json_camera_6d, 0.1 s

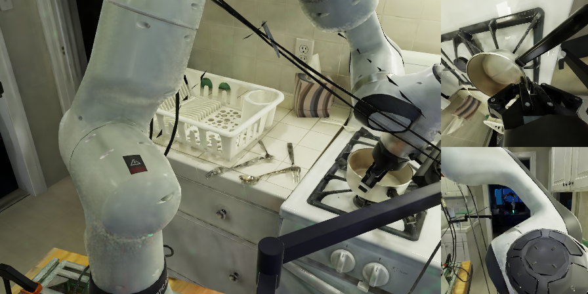R 340 89 919, -12 60 79, -66 55 -51, 7. Camera 628, 0 -85 -52
{"arm": {"position": [0.340, 0.089, 0.919], "rotation": [0.741, 0.586, -0.328, -0.661, 0.548, -0.513], "gripper": 0.007}}

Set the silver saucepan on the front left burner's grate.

{"arm": {"position": [0.339, 0.088, 0.922], "rotation": [0.728, 0.597, -0.337, -0.674, 0.533, -0.512], "gripper": 0.000}}
